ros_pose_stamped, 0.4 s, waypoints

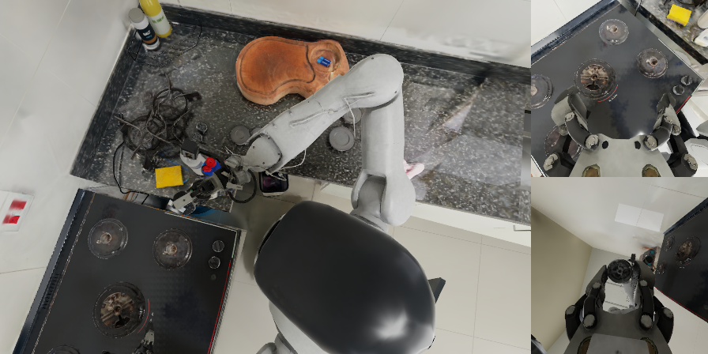R 405 58 381, 38 91 18, 24 9 -97, 43. L 354 447 179, 74 -32 -59, -37 -93 4, 120. Camera 197 -8 1010, 11 -17 -98, -83 -56 0
right_pose: {position: {x: 0.4049, y: 0.0585, z: 0.3808}, orientation: {x: -0.639, y: 0.067, z: -0.218, w: 0.735}}
right_gripper: {position: 0.0430}
left_pose: {position: {x: 0.3545, y: 0.4475, z: 0.1788}, orientation: {x: 0.876, y: -0.162, z: 0.443, w: 0.102}}
left_gripper: {position: 0.1202}

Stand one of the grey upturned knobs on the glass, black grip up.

right_pose: {position: {x: 0.4031, y: 0.0604, z: 0.3798}, orientation: {x: -0.639, y: 0.066, z: -0.217, w: 0.735}}
right_gripper: {position: 0.0261}
left_pose: {position: {x: 0.4304, y: 0.3769, z: 0.2753}, orientation: {x: 0.772, y: -0.308, z: 0.547, w: 0.102}}
